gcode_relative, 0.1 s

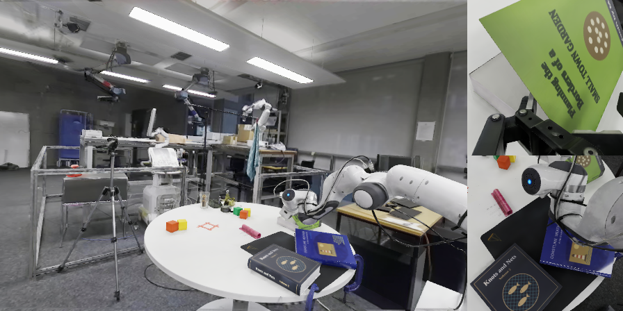R 818 -341 89, 28 -78 -56, -86 -47 22, 87. Camera 68 939 549, 73 -67 -7, -67 -74 8

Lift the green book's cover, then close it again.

G91 G1 X-3.5 Y2.6 Z1.3 A1.3 B-1.5 C-3.6 S78.6
